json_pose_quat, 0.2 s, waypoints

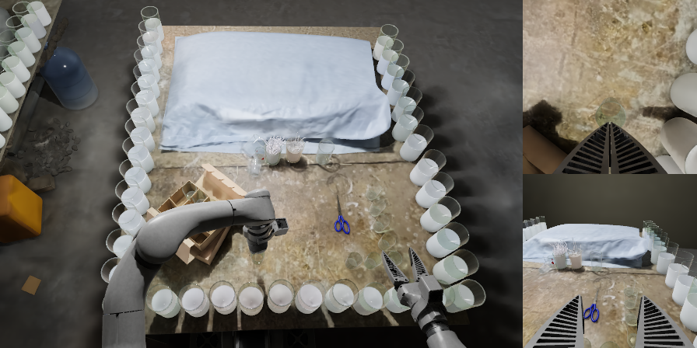R 390 -453 266, 91 9 -40, 10 -100 1, 77. L 455 -20 122, 0 1 -100, -97 -25 0, 0. Camera 76 -12 1361, 48 -2 -88, -2 -100 1
{"right": {"position": [0.390, -0.453, 0.266], "rotation": [0.025, -0.836, -0.043, -0.547], "gripper": 0.077}, "left": {"position": [0.455, -0.020, 0.122], "rotation": [0.005, -0.790, 0.614, 0.003], "gripper": 0.000}}

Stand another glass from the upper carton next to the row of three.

{"right": {"gripper": 0.078}, "left": {"position": [0.490, 0.022, 0.158], "rotation": [0.042, -0.744, 0.667, 0.010]}}
